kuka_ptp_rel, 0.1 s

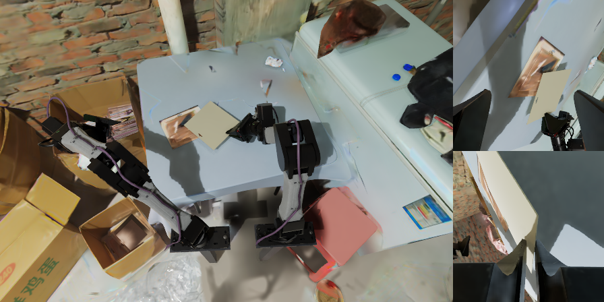R joints 6 114 55 15 -36 58, 418 21 737, 52 65 -55, -31 -45 -83, 9. L joints 54 131 115 -54 43 -25, 386 460 822, 70 -21 -68, 64 -23 73, 85. Camera -160 48 1639, 48 -1 -88, -5 -100 -2

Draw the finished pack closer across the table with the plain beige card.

R: PTP_REL {A1 2.64, A2 -0.62, A3 -1.17, A4 1.09, A5 2.08, A6 1.68}
R: GRIP(0.0)
L: PTP_REL {A1 0.04, A2 0.43, A3 0.26, A4 -0.06, A5 0.02, A6 -0.33}
L: GRIP(85.2)
